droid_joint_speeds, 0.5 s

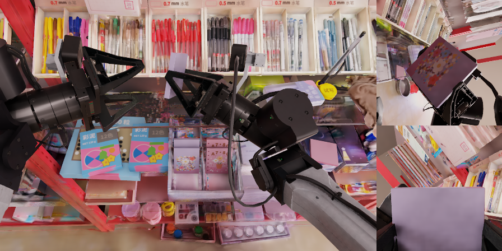R joints 23 74 50 41 -34 49, 329 13 400, 51 82 25, 74 -28 -61, 71. L joints 2 65 73 -24 61 -60, 297 92 412, 48 -86 -14, -16 -24 96, 97. Camera 5 8 712, 57 -2 -82, -2 -100 1

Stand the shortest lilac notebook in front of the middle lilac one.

[-0.11, -0.01, 0.24, -0.78, -0.38, 0.19, 0.34, 0.00, -0.23, -0.66, 1.02, -0.01, 0.12, 0.00]
